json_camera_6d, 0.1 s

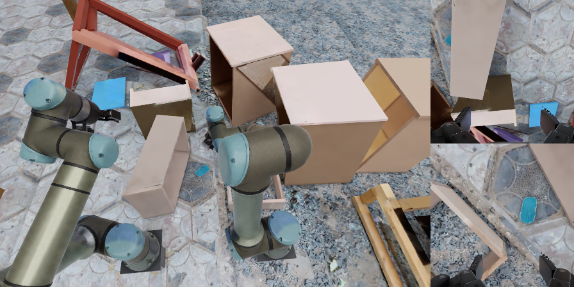R 13 32 1202, 4 50 87, -77 -54 34, 72. L -401 -84 823, -3 9 100, -100 6 -3, 88. Camera 1308, -1 -56 -83
{"right": {"position": [0.013, 0.032, 1.202], "rotation": [-0.634, 0.682, -0.364, -0.772, -0.535, 0.342], "gripper": 0.072}, "left": {"position": [-0.401, -0.084, 0.823], "rotation": [0.058, 0.994, -0.093, -0.998, 0.056, -0.032], "gripper": 0.088}}

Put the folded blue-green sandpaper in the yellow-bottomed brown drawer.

{"right": {"position": [-0.023, 0.060, 1.261], "rotation": [-0.726, 0.583, -0.365, -0.688, -0.598, 0.411], "gripper": 0.073}, "left": {"position": [-0.401, -0.084, 0.823], "rotation": [0.058, 0.994, -0.093, -0.998, 0.056, -0.032], "gripper": 0.088}}
